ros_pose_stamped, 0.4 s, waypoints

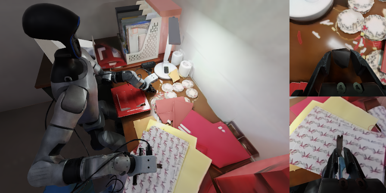R 196 -364 97, 67 -15 -73, -30 -95 -7, 13. L 362 67 13, 65 15 -75, 21 -98 -1, 44. Camera 150 -427 647, 18 57 -80, 95 -30 0
right_pose: {position: {x: 0.1958, y: -0.3636, z: 0.0968}, orientation: {x: 0.917, y: -0.152, z: 0.367, w: 0.023}}
right_gripper: {position: 0.0126}
left_pose: {position: {x: 0.3624, y: 0.0667, z: 0.0127}, orientation: {x: -0.930, y: -0.097, z: -0.352, w: 0.043}}
left_gripper: {position: 0.0445}

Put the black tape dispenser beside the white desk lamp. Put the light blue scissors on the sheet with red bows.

right_pose: {position: {x: 0.1997, y: -0.3712, z: 0.0968}, orientation: {x: 0.910, y: -0.151, z: 0.385, w: 0.031}}
right_gripper: {position: 0.0000}
left_pose: {position: {x: 0.3631, y: 0.0689, z: 0.0147}, orientation: {x: -0.932, y: -0.098, z: -0.348, w: 0.042}}
left_gripper: {position: 0.0000}
